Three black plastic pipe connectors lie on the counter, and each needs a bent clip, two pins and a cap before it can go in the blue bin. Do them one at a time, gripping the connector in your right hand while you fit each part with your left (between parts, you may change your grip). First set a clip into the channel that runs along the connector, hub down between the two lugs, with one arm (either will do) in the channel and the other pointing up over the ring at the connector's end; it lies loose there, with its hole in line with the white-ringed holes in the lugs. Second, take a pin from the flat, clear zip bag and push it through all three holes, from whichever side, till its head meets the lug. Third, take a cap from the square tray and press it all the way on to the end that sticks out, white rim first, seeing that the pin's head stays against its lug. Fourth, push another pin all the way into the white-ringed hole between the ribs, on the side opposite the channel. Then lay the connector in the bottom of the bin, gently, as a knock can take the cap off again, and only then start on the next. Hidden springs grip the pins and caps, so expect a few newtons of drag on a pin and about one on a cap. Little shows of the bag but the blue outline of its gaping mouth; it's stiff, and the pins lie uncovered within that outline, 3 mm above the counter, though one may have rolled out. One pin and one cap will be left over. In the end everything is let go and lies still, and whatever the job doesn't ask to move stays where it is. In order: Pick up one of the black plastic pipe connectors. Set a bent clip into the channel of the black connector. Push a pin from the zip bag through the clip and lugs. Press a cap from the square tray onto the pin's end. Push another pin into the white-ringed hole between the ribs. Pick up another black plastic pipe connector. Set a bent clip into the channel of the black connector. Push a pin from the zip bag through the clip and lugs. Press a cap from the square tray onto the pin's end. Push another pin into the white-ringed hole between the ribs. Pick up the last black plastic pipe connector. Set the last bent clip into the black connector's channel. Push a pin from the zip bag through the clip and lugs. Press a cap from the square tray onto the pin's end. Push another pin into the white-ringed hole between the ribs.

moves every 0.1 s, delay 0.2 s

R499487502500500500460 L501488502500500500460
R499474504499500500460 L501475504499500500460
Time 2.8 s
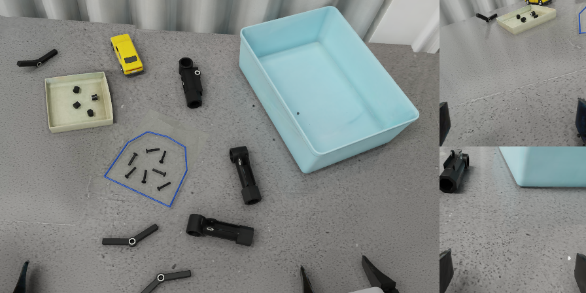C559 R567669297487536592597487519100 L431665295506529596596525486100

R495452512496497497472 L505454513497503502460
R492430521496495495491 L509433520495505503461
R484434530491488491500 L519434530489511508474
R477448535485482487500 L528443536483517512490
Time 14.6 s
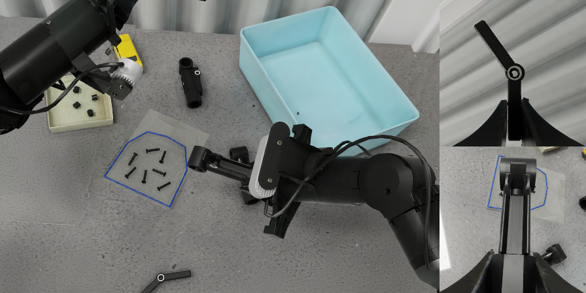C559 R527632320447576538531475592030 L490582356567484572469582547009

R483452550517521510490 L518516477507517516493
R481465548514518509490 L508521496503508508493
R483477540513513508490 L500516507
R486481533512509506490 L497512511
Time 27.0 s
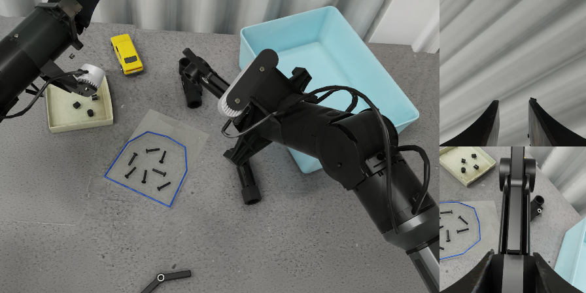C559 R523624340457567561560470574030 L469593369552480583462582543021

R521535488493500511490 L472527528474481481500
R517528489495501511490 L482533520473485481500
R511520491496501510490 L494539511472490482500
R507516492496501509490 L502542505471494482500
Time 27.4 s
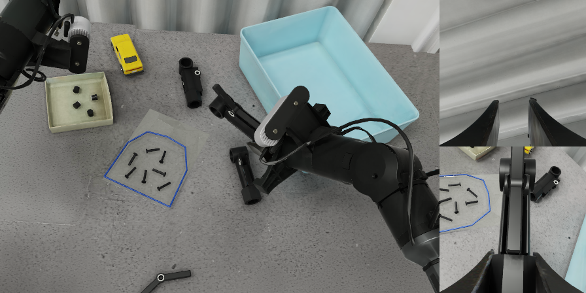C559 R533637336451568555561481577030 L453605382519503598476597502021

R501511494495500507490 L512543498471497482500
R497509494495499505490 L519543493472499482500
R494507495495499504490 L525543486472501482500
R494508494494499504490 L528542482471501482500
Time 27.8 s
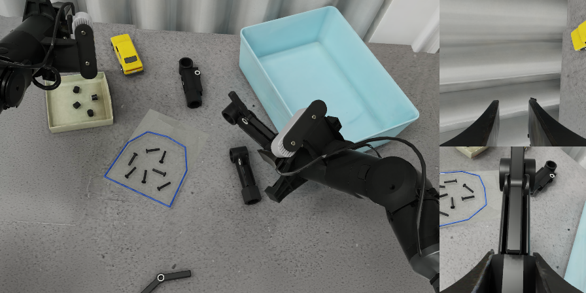C559 R537640336449564557563483575030 L452626383514540591502591460021

R494508494494498505490 L532540476470502482500
R493508493494498504490 L534539472470502483500
R493508493494498504490 L536537466469502483500
R493508493494498504490 L538535462468503483500
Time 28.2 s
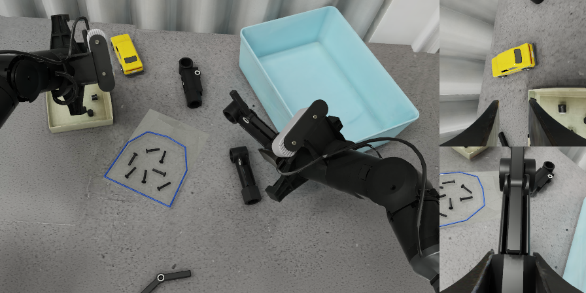C559 R537640336449564558564483575030 L462644375526568569521565427021

R493508494494498504490 L537531460469504484500
R493508494494498504490 L536527459470504486500
R493508494493498504490 L531524464475504488500
R493508494493498504490 L527523467478505490500
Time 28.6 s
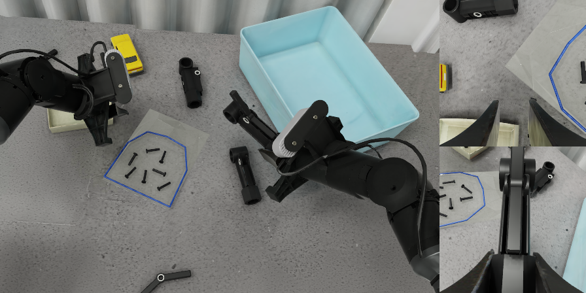C559 R537640336449564558564482575030 L474658362544581539530527409021

R493508494494498504490 L518521476486504494500
R493508494494498504490 L512520482491504497500
R493508494494498504490 L506512489496503500500
R493508494493498504490 L503505493499503501500
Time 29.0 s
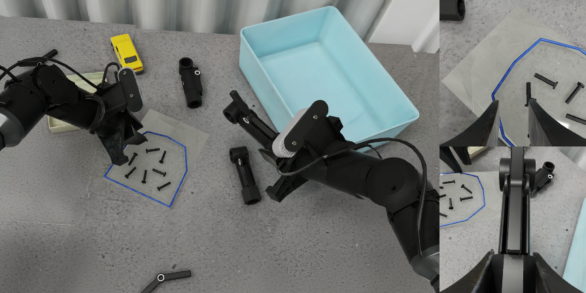C559 R537640336449564558564482575030 L482665353555582519531502405021

R493508494493498504490 L501500495501503502500
R493508494494498504490 L501499495501503502500
R493508494494498504490 L501499495501503502500
R493508494494498504490 L501499495501503502500
R493508494493498504490 L501499495501503502500
R493508494493498504490 L501499496501503502500
R493508494494498504490 L501499495501503502500
R493508494494498504490 L500499496
R493508494494498504490 L499499496
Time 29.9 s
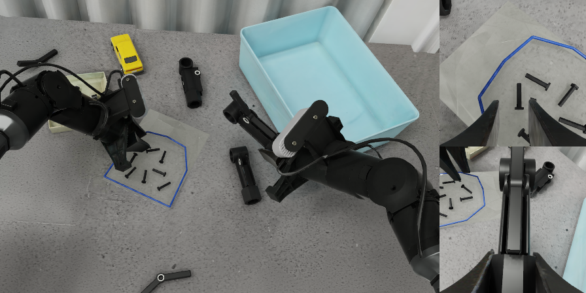C559 R537640336449564558564482575030 L483668352556581517530499405021

R493508494493498504490 L499499497
R493508494493498504490 L499499497
R493508494494498504490 L499499497
R493508494494498504490 L499499497
R493508494494498504490 L499499497
R493508494494498504490 L499499497
R493508494493498504490 L499499497
R493508494493498504490 L500499497
R493508494494498504490 L500498498
R493508494494498504490 L500498497
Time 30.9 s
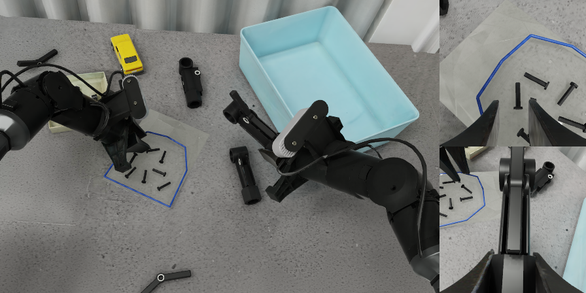C559 R537640336449564558564482575030 L483668352555582516529500404021

R493508494494498504490 L500498498
R493508494493498504490 L499498498
R493508494493498504490 L499498498
R493508494494498504490 L500498498
R493508494494498504490 L501502498
R493508494494498504490 L502506499
R493508494493498504490 L504512499
R493508494494498504490 L505516501
R493508494494498504490 L505517502
R493508494494498504490 L505516502
R493508494493498504490 L504512502
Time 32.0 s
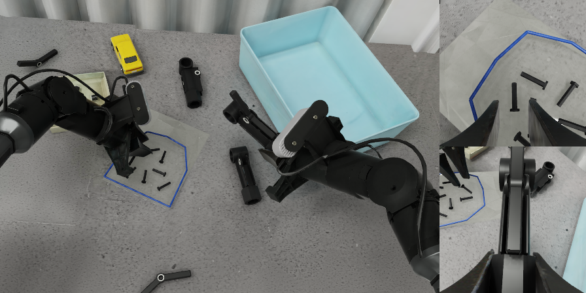C559 R537640336449564558564482575030 L484671351554582516528501404021

R493508494493498504490 L503509502
R494508494494498504490 L502505501
R494508494494498503490 L502503500
R494508494494498503490 L502502500
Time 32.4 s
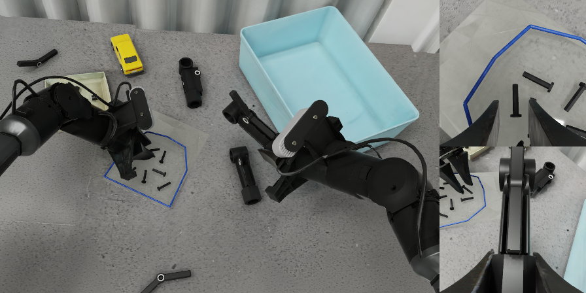C559 R537640336449564558564483575030 L485675352554582516528501404021

R494508494494498503490 L502502500
R494508494494498503490
R495508494494498503490
R495508494494498503490
R494508494494498503490
R495508494494498503490
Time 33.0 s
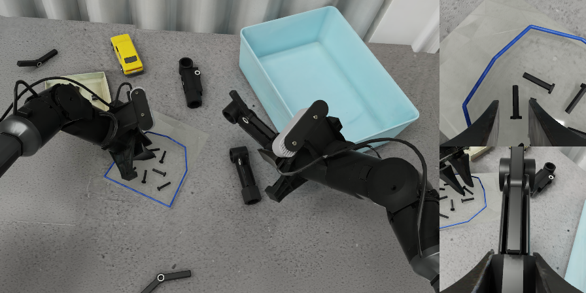C559 R536639336449563558564483575030 L485675352554582516528501404021

R495508494494498503490
R494508494494498503490
R494508494494498503490
R494508494494498503490
R494508494494498503490
R494508494494498503490
R494508494494498503490
R494508494494498503490
R494508494494498503490
R495507495495498502490
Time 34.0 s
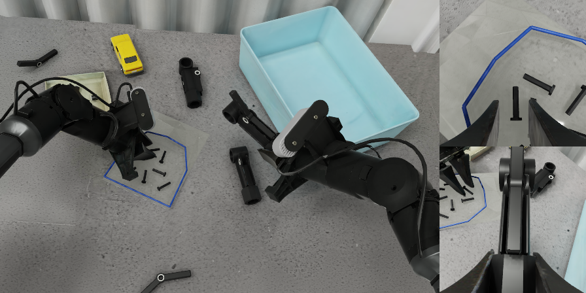C559 R536640336449563558564484575030 L486675352555582516528500404021

R497506497496499502490
R499504499
R499504500
R500504500
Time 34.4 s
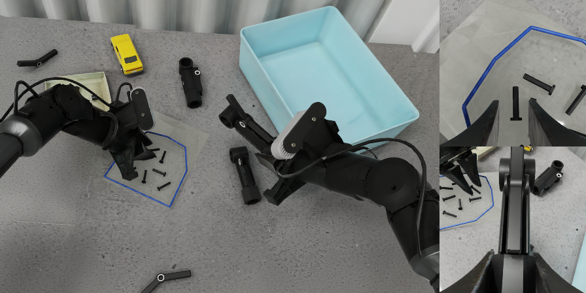C559 R535640334447564555563487577030 L486675352555582516528500404021

R500504500
R500503500
R500503501
R500503501
R500503500 L500500500499500500479
R500503500 L500500500499500500479
R500502500 L499500500500500500492
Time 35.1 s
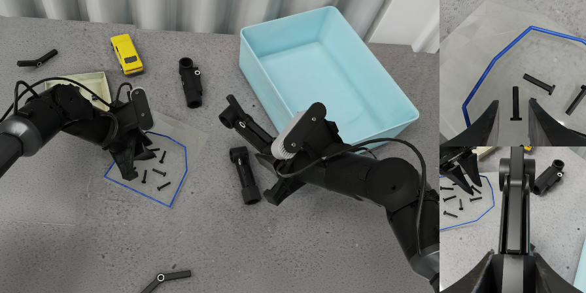C559 R535641334446564555563488576030 L486675352555582516528500404015

R500502500 L499500500500500500495
R500502500 L499500500500500500495
R500503500 L499500500500500500495
R500502500
R499502500
R499502500
R499502500
R499502500
R499502500
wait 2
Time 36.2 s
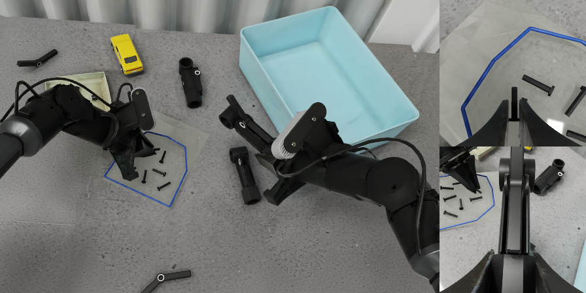C559 R535641334446565554563489576030 L486675352555582516528500404007

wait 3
L501487499499499499495
L503473499498499498495
L512452490495495492495
L520433481492492487495
L530428469486487480495
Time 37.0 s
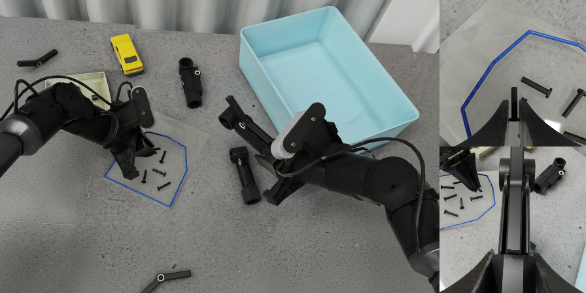C559 R535641334446565554563489577030 L487673351556582515529497404007

L538429460481484474495
L540439456476483471495
L538449455473482470495
L533455458471483470495
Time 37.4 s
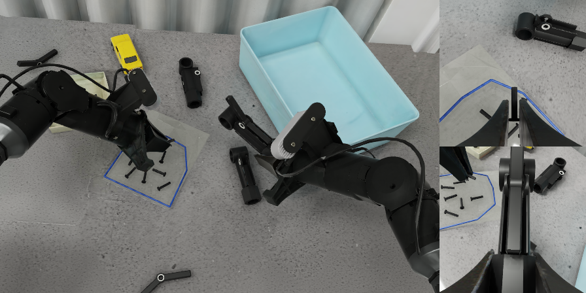C559 R535641334446565554563489577030 L495654343569571513541477412007

L530457463471482471495
L527458473472483473495
L526461480473485475495
L528469499482491483495
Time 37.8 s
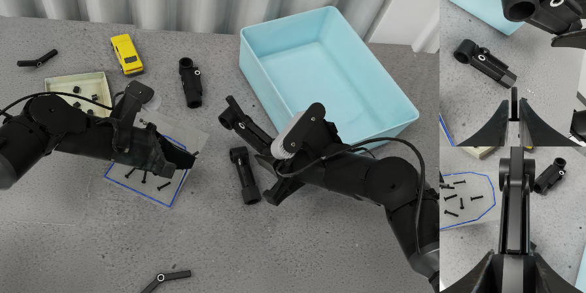C559 R535641334446565554563489577030 L505642330585552510545440434007

L530476514490496490495
L527482520497499495495
L523489518498500497495
L515493510
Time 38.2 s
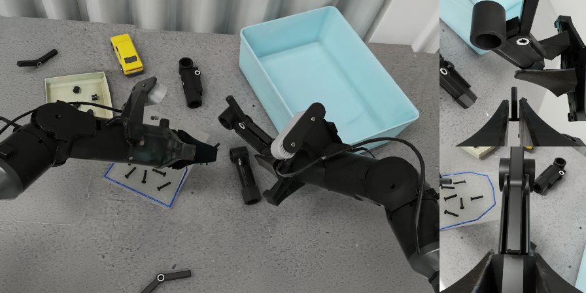C559 R535641334446565554563489577030 L513634330591540513541422452007

L509494503
L505493500
L504492499
L504492499
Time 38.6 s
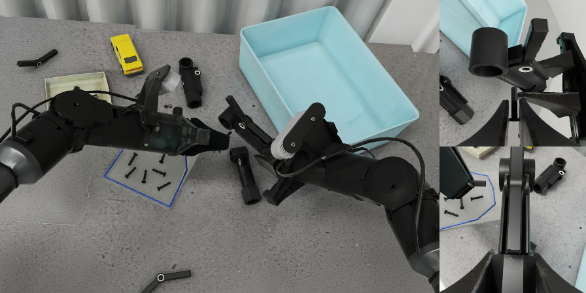C559 R535641334446565554563489577030 L517634334591539513541421454007

L504492499
L504492499
L504494498
L504495497
L503496497
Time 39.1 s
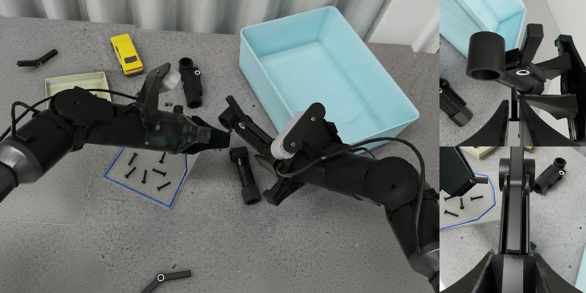C559 R535641334446565554563489577030 L517633334591539514541421454007

L503496498
L503496498
L503496498
L503496498
L503496498
L502496499
L501496499
L501498499
L501499498
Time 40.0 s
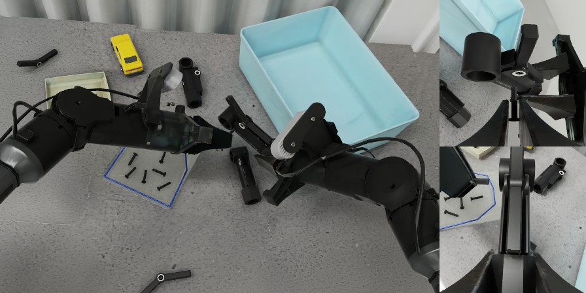C559 R535641334446565554563489577030 L518633334591539513540421453007

L501499498
L501499498
L500499498
L500499499
hold
L500499499
L502498500
L504498501499502500495
L505498502
L506499502499502501495
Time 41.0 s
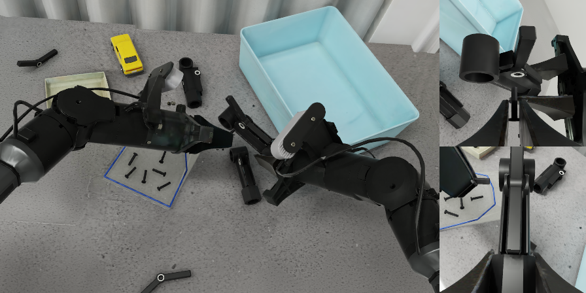C559 R535641334446565554563489577030 L518632334591538513540421453007

L505500501
L504500501500502502495
L502500500
hold
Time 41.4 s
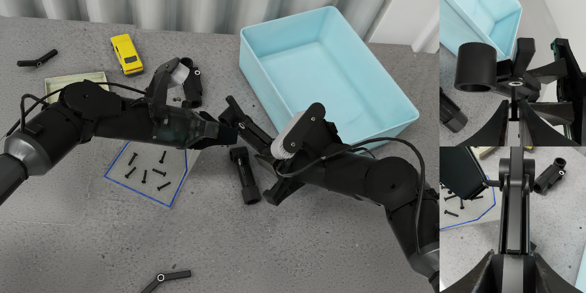C559 R535641334446565554563489577030 L520632336591539511539421454007

hold
hold
hold
hold
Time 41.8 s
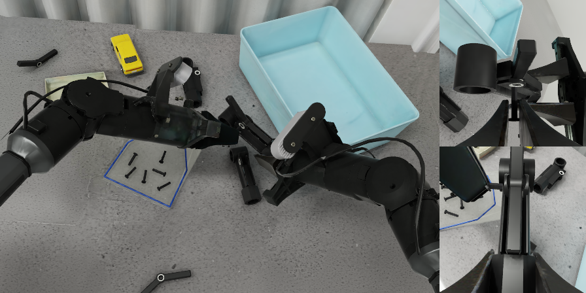C559 R535641334446565554563489577030 L520632336591540510540421453007

hold
L500498500
L501498500
L501498501
L501499501
L502500502
L502501502
L502501502
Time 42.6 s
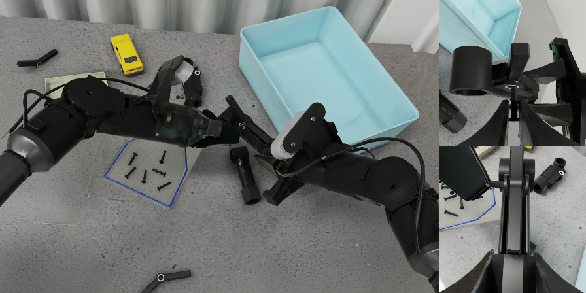C559 R535641334446565554563489577030 L520632336591540510540421453007

L501501502
L501500502
L501500502
L501500502
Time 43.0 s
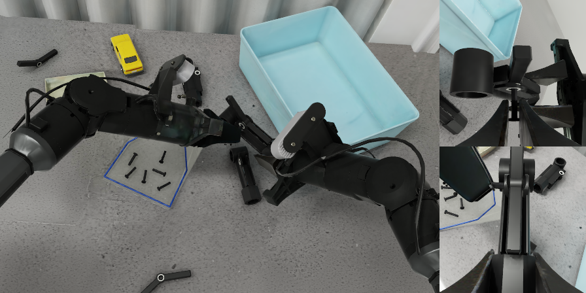C559 R535641334446565554563489577030 L521632336591540510540421453007

hold
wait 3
L501500502
L502499503
L504498505
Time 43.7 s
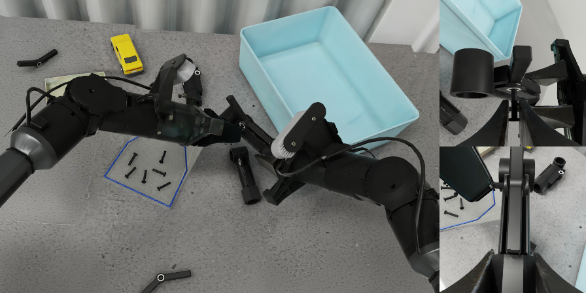C559 R535641334446565554564490576030 L521632336591540510540421453007

L505497507
L506498508
L506498509
L506497510
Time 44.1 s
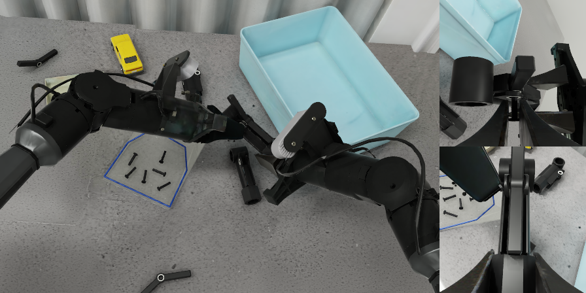C559 R536641334446565554564489576030 L522632338591540509539421453007

R498501498 L506496510
R497501497 L506496511
R496501496500497499490 L506496512
R495502495499496499490 L506496511501497499495
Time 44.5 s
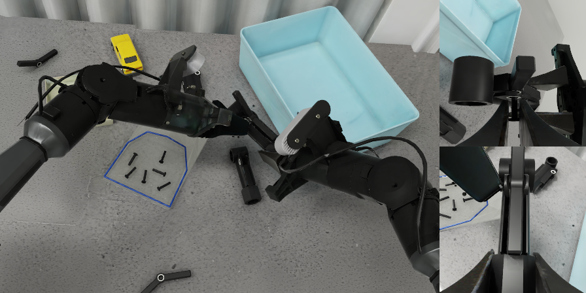C559 R537641336448564556566489574030 L524631339591541507539421453007

R494502494499496499490 L505496511501497499495
R493502493499495499490 L504497509501497499495
R492501492499495499490 L502497508501496499495
R492501492499495499490 L498498502501496499495
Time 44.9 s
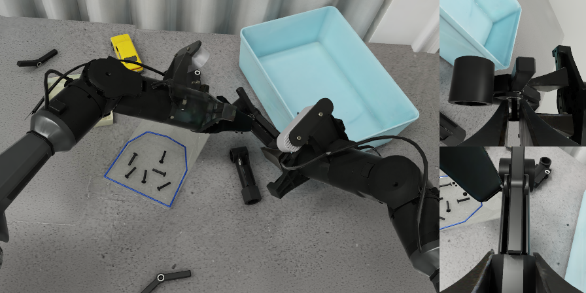C559 R538641337449564558568488573030 L525631341591541506539421453007

R493501492499495499490 L495500497501497499495
R493501493499496499490 L493501493502497499495
R494500494500496499490 L492501492502497499495
R496499496 L493500493502497498495
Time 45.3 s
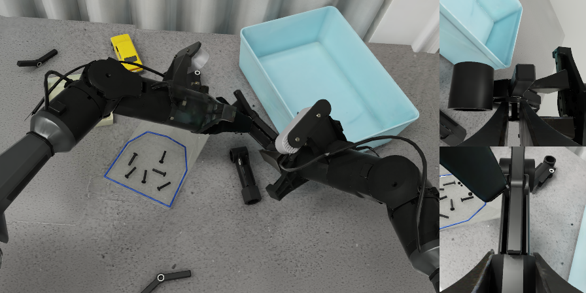C559 R537642336448565556566489574030 L525632340591542506540421453007

R498498498 L495499495
R499498499 L497498497
R500497500 L498497498
R500497500 L498497498
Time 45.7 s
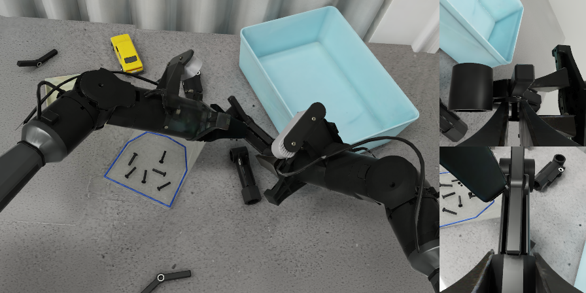C559 R536642334447566553564490577030 L523632338591541509540421453007

R500497500 L498497498
R500497501 L499497499
R501497501 L499497499
R501497501 L499497499
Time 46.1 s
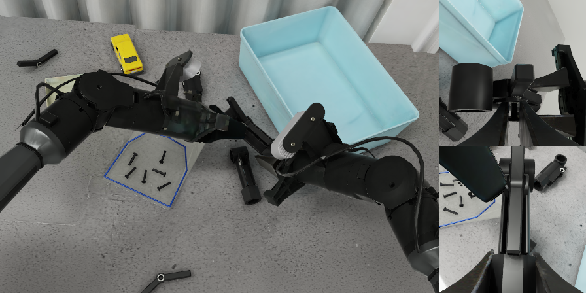C559 R536642334447566553563489577030 L523633338591540509540421453007

R501497501 L499497499
R501497501 L499497499
R501497501 L499497499
R501498501 L499497499
R501498501 L500498499
R501498501 L500498500
R501498501
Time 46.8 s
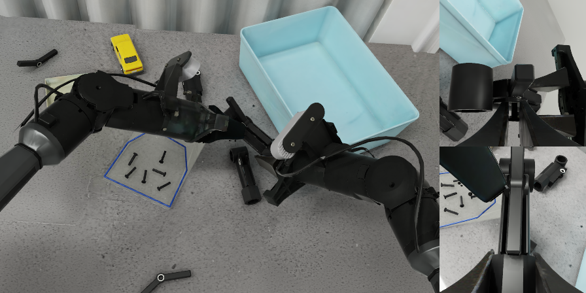C559 R535642334446566553563489577030 L523632338591540510540421453007

hold
hold
R501498501
R501498501
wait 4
L498500497500500500514
L497502494500499500512
L495504491500498500508
L495506490
L495506492
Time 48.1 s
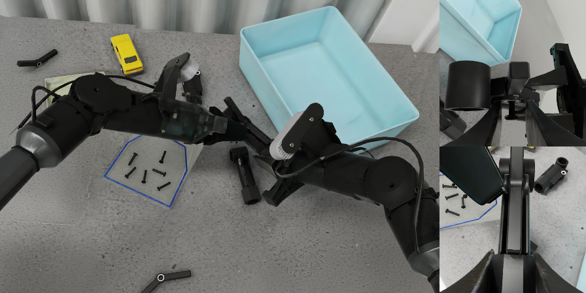C559 R535642334446565553562489577030 L522632337591540510539421453018

L496505494500498500500
L497504497
L499504499
L499503500
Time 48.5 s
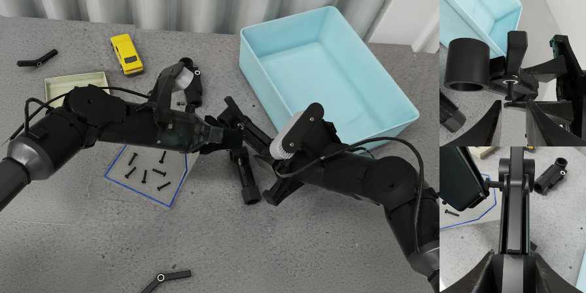C559 R535642334446565553563489577030 L521633334591539512540421453018

L499504499
L499504499
L499504500
L500504500
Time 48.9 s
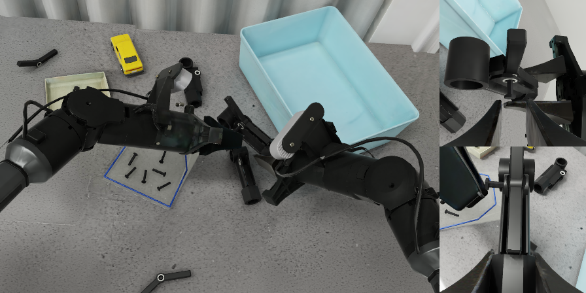C559 R535641334446565553563489577030 L521633334591539513540421453018

L500504500
L500504500
L499504500
L499504500
L499504500
L499503500
L500503500
L500502500
L500502501
L500502501
L500502501
L500502500
L500502501
L500502501
L500502500
L500502501
L500502500
hold
L500502501500500500483
L500502501500500500483
L500502501500500501495
L499502500
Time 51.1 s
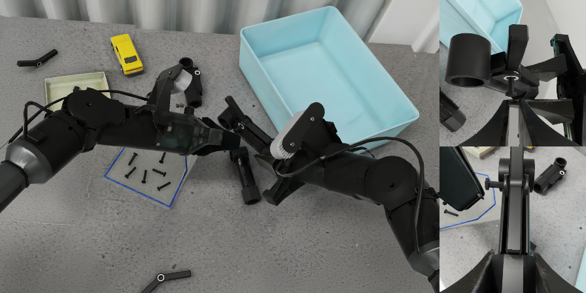C559 R535641334446565553563489577030 L521633334591539513540421453003

L499502500
L500502500
L500502501
L501502502
L501502503499499500500
L502502504
L502502504
L503503504
L503503503
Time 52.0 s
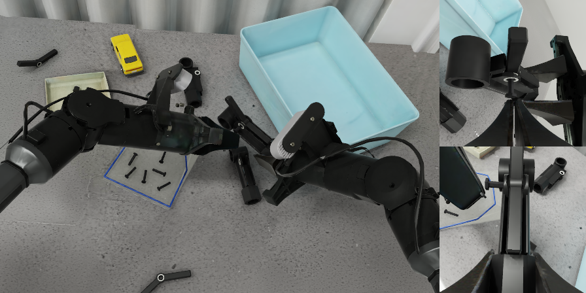C559 R535641334446565553563489577030 L521633334591539514540421453000

L502504503
L502504503
L502505503
L502505503
L501505503
L501505503
L501505503
L501504503
L501505502
L501504502
L501503502
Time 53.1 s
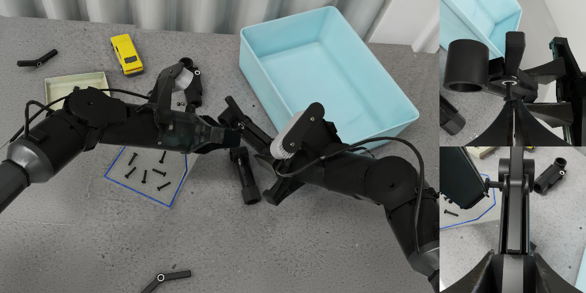C559 R535641334446565553563489577030 L521632334591539514540421453000

L501503502
L501503502
L501503502
L501503502
L501502501
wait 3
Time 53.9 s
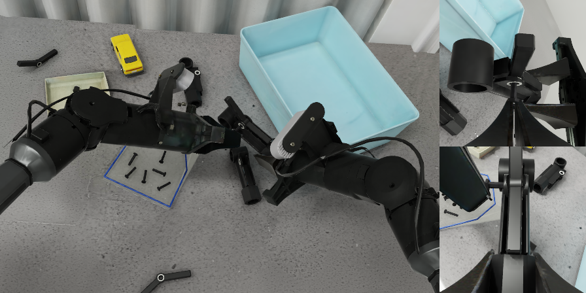C559 R535641334446565554563489577030 L521633335591539513541421454000

L501500502
L502500503
L503499505
R499501498 L504499506
R498501498 L505499506
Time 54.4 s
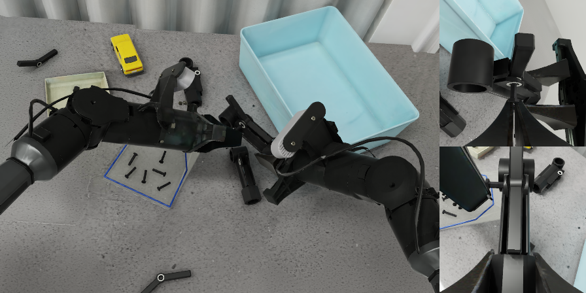C559 R536641335447565554564489576030 L522633335591539514540421454000

R497502497 L505500506
R496502496 L504500507
R495502495499497500490 L504500507
R494502494499497500490 L505500507
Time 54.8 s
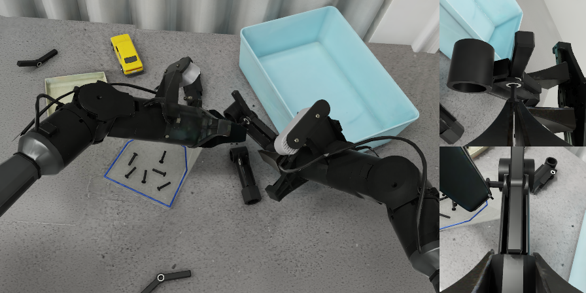C559 R537641336448564556566488574030 L524632337591538513540421454000

R494503494498496500490 L505499508
R493503493498496500490 L504499509
R492503492498495499490 L504499509
R491504491498495499490 L504499510
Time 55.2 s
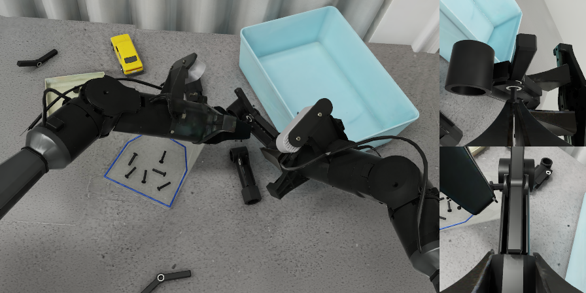C559 R538641337449564558567488573030 L525632338591539512540420454000

R490504490498494499490 L505499511
R489504489497493499490 L505498511
R488505488497492499490 L505499511
R486505487497492499490 L503499511
